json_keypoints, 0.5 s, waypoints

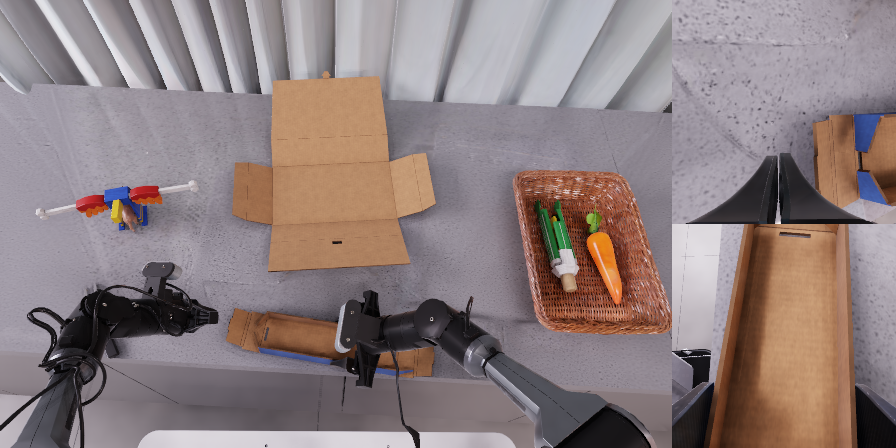R 221 -13 27, 6 67 -74, 100 -10 0, 70. L 262 217 45, 29 -51 -81, -18 -86 48, 0. Camera -3 -10 854, 49 0 -87, 1 -100 0
{"right": {"points": [213.3, -93.7, 115.6, 176.1, -9.0, 27.0, 265.4, -17.7, 26.6]}, "left": {"points": [226.6, 278.1, 142.2, 260.0, 208.3, 50.0, 263.6, 225.5, 40.4]}}

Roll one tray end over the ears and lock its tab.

{"right": {"points": [210.9, -92.9, 116.5, 174.1, -8.1, 28.1, 262.0, -16.5, 27.6]}, "left": {"points": [228.7, 276.9, 138.1, 260.4, 204.4, 47.4, 263.8, 221.3, 37.2]}}
